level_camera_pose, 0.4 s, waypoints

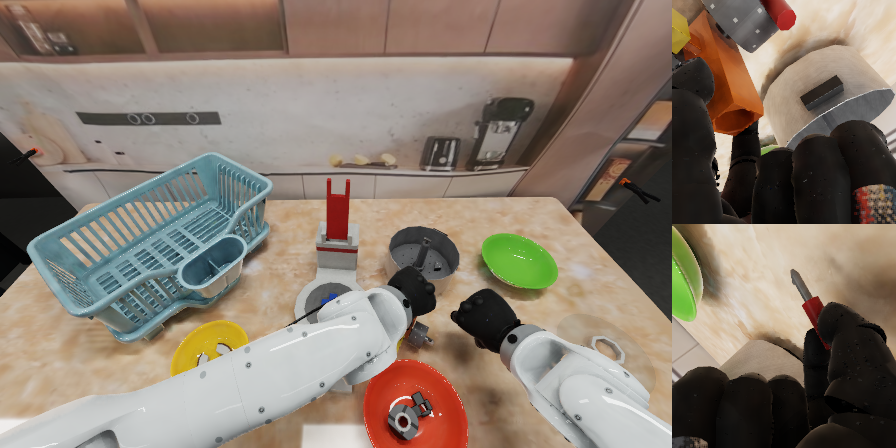R 273 563 241, 7 100 5, 17 4 -98, 9, tips 2 -142 180, -3 -157 180, -10 -141 106, 3 -138 95, 18 -131 88. L 147 537 265, 20 97 -11, 54 -2 84, 25, tips -4 135 182, -2 172 178, -14 141 92, 4 140 85, 17 139 82. Camera 615, 0 71 70, 100 0 0
R568641310507600505517504402009t500500500i500500500m500500500r500500500l500500500 L537634316520597489554498584025t500500500i500500500m500500500r500500500l500500500

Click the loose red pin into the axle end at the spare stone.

R561637307460591509503511401000 L537635316520597488554499584006
